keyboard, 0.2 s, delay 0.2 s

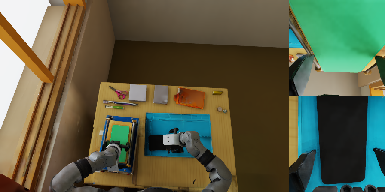R 133 1053 232, -38 92 10, -4 -13 99, 81. L -116 958 205, 6 86 51, -100 2 9, 80. Camera 1086, 0 91 42, 100 0 0

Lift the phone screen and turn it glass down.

R> a1 f2 w3 k2 L> f1 w3 x5
